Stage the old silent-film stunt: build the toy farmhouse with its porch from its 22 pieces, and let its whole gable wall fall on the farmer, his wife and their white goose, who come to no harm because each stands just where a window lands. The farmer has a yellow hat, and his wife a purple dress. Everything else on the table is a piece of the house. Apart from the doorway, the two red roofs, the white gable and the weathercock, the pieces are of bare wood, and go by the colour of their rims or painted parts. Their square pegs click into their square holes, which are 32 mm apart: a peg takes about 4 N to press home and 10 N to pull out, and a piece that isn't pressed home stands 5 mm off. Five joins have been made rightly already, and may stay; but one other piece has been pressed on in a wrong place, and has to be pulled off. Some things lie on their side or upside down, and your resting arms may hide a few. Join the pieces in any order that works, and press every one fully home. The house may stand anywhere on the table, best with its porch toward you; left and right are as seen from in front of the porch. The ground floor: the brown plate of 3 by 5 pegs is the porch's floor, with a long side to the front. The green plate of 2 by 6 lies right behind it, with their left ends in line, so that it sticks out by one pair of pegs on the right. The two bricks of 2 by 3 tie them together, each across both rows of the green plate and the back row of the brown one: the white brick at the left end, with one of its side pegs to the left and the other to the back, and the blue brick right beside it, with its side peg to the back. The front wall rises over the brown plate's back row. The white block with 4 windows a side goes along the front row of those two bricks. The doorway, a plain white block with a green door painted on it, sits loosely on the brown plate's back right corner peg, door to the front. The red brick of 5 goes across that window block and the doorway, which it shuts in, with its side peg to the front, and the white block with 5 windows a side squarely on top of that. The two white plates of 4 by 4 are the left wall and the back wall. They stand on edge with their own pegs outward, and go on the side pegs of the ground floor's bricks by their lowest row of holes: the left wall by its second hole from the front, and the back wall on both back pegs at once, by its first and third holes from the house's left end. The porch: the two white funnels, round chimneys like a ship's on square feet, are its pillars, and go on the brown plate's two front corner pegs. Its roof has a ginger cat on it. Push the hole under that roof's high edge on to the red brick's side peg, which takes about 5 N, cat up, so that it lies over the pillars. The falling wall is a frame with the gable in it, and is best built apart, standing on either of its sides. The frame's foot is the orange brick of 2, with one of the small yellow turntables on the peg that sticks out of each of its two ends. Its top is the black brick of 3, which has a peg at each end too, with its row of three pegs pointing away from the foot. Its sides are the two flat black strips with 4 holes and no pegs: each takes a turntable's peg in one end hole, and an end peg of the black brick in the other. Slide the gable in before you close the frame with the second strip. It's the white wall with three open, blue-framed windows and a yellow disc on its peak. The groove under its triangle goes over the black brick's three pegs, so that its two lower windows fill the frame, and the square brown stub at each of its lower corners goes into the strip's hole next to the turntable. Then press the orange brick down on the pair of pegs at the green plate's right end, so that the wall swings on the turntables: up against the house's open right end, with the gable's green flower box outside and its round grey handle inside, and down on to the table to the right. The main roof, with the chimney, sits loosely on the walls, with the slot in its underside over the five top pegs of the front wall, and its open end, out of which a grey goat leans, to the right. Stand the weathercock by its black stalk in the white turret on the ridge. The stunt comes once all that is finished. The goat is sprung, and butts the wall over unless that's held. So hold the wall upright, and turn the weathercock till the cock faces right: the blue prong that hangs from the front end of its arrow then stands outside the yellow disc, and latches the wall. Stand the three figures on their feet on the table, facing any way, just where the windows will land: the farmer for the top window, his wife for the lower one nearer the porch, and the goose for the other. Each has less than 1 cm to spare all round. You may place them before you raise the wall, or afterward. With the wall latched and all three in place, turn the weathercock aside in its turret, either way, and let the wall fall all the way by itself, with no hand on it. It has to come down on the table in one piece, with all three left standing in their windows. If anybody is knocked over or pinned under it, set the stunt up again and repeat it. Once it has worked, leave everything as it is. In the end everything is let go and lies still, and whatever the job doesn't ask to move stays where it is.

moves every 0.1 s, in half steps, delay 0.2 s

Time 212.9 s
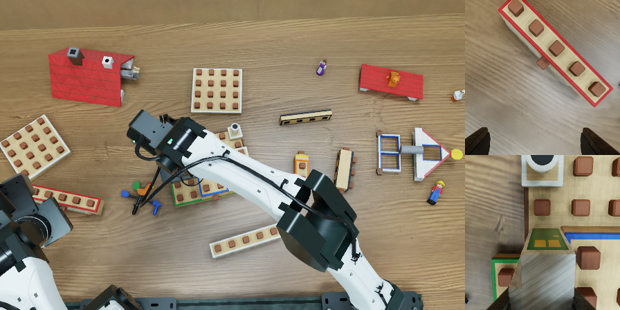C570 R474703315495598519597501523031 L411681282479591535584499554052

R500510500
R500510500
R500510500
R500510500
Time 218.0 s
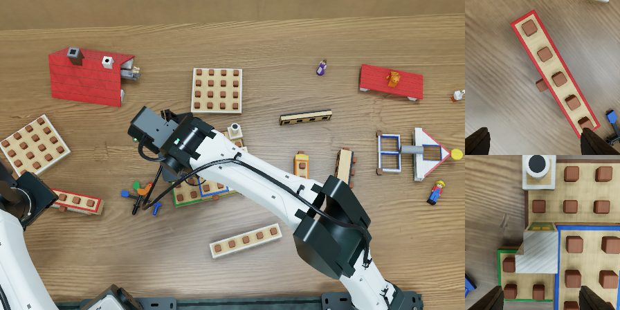C570 R476693314491596525597503524046 L404681291484596523565492576052

R577424439558492511500 L481568540476430475500
R594442442556496511500 L487560531483444484500
R600456447557500509500 L491554527487456490500
R595474460547502507500 L505548504486474492500
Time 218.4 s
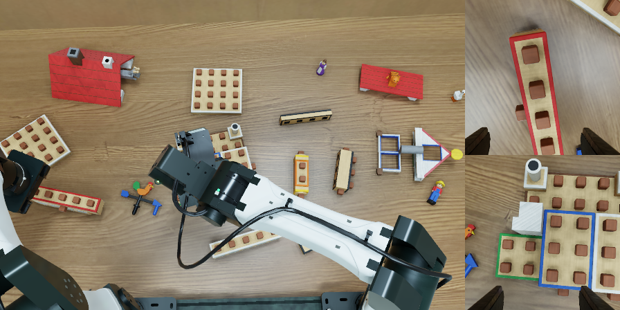C570 R484682305480585548595505531046 L399691300494599508533494594052

R586486466540504504500 L514550488485484494500
R562492481530504502500 L516538483490494492500
R546496484522504500500 L518534484491498490500
R525510493512504496500 L517528485493500491500
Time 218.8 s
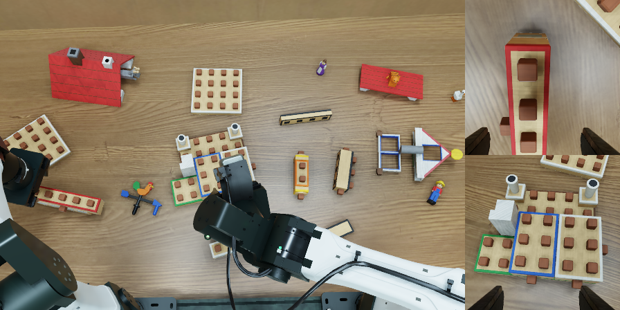C570 R496678298474571566595505532046 L398696302497600504520497598052

R513524495503504493500 L516526487493500491500
R506522496500504494500 L516526487493502491500
R502518494 L518526488493502491500
R503514493 L518526488492502492500
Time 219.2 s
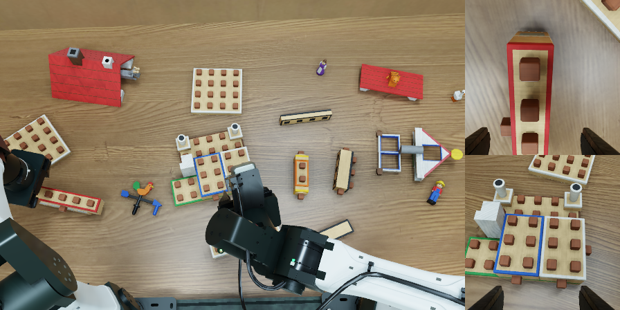C570 R501678297476565572595502531046 L398697302497600503519497598052

R503510493 L516526487492502492500
R503510493 L516526487492502492500
R503512493 L516526487492502492500
R503512493 L516526487492502492500
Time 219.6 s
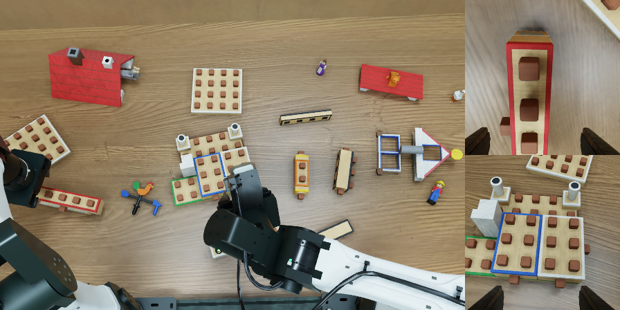C570 R501679297477565572595501530046 L398697302497600504519497598052

R503512493 L516526487492502492500
R503512493 L514522488492500492500
R503512493 L509514493496500494500
R504510495 L506508496
R503508497 L505504498
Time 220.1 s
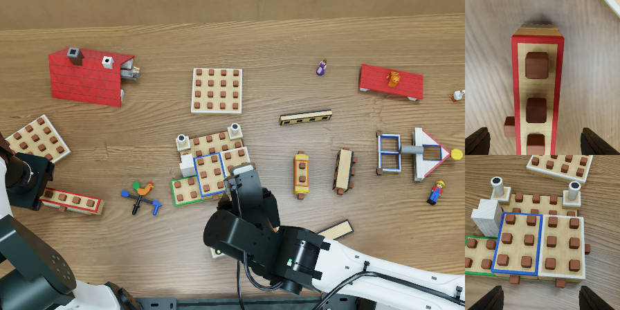C570 R501679297477565572595501530046 L399699300499600501519499598052

R503504499 L505504498
R503504499 L505504498
R501504498 L505504498
R501504498 L504504500
R501504498 L504502500
R503504499 L503502499
R503504499 L503502499
R503504499 L503502499
L504502500
L504502500
hold
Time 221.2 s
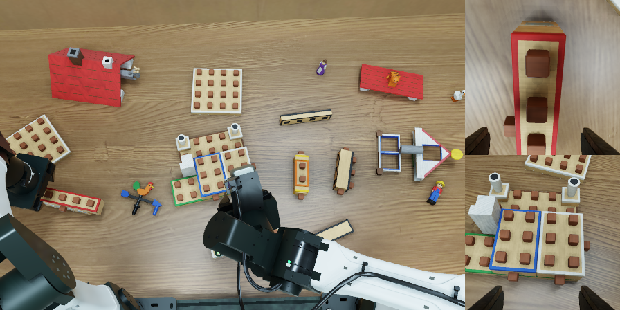C570 R502680296478566572596500530046 L400700300500600501519499598052

hold
L503502499
L503508499
L501514498
L506528502498502499500
L508536506500504500500
L509532504
L510528502
L506524502
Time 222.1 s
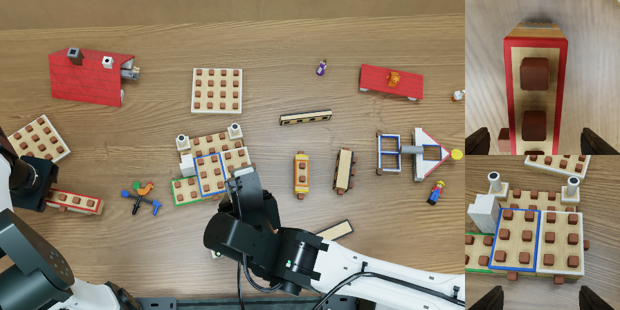C570 R502680296478566572596500530046 L400704300501600501519499598052

L506522502
L506520502
L504516502
L500514500
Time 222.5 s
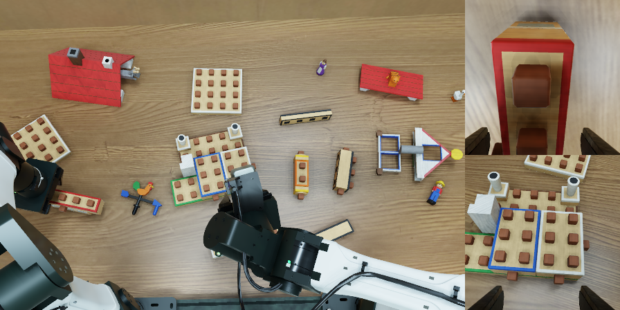C570 R502680296478566572596500530046 L400708300501600500519499598052

L499514497
L495514496500498500500
L497510497
L498506499
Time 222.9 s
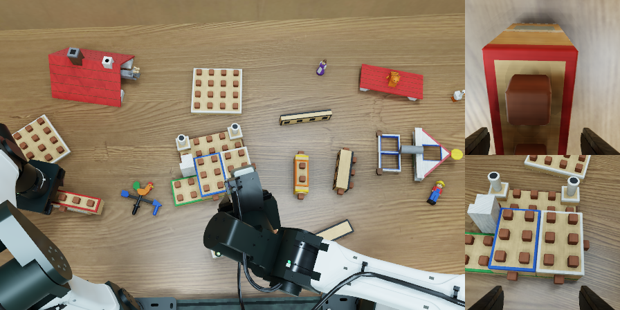C570 R502680296478566572596500530046 L400710300501600501519499598052

hold
hold
hold
L498502499500500500460
L498502499500500500460
